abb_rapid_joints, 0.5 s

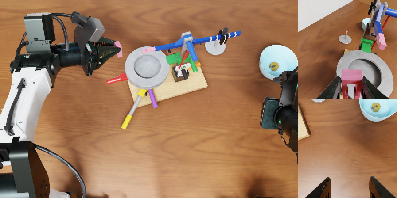R joints -3 58 52 -50 -1 0, 267 -270 199, 57 -4 -82, -8 -100 0, 38. L joints 3 96 70 -23 62 32, 406 128 236, 37 -86 -36, -88 -45 17, 20. Camera 35 35 898, 33 1 -94, 1 -100 0
T_ROB_R: MoveAbsJ [-3.3,57.7,52.1,-49.7,-0.6,0.3], vmax, fine, tool0;
T_ROB_R: g_MoveTo 37.6;
T_ROB_L: MoveAbsJ [2.9,96.3,70.1,-22.5,62.0,32.4], vmax, fine, tool0;
T_ROB_L: g_MoveTo 20.1;

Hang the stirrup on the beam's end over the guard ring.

T_ROB_R: g_MoveTo 38.1;
T_ROB_L: MoveAbsJ [-2.6,94.5,68.1,-14.9,67.0,36.3], vmax, fine, tool0;
T_ROB_L: g_MoveTo 0.4;
